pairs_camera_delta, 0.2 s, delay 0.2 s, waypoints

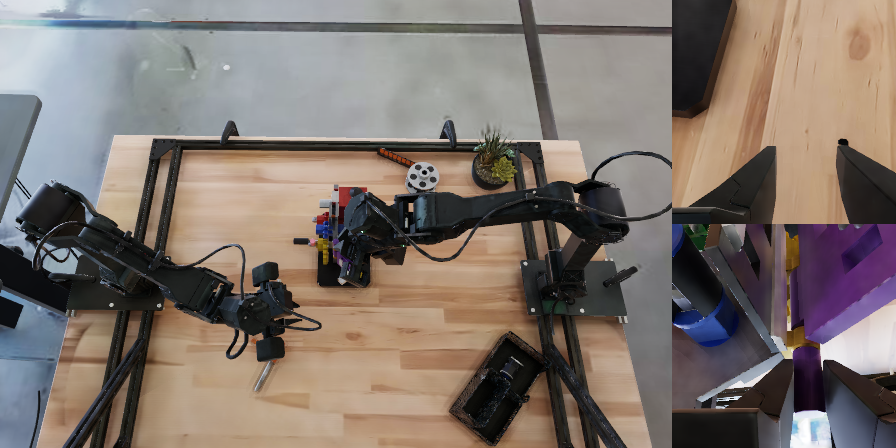R 6 39 929, -60 17 78, -26 88 -39, 12. L -85 183 967, 70 18 70, 12 93 -36, 23. Camera 1030, 0 -41 -91

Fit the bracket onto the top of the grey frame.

R: position x=+0 y=+0 z=+0 rotation rx=+0.1 ry=+0.6 rz=-0.3 grip=-12 | L: position x=-40 y=+22 z=+1 rotation rx=-0.8 ry=+3.5 rz=+16.4 grip=+1
